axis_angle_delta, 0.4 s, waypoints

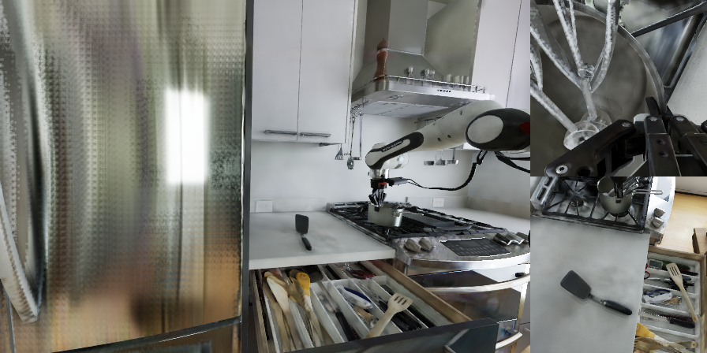R 626 -169 138, 0 -4 -100, -18 98 -4, 4. Camera -57 720 380, 94 -34 -9, -33 -94 3

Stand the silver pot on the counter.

position: -0.2 0.1 3.6; rotation: -0.99 -0.13 -0.08 3.0; gripper: 0.0
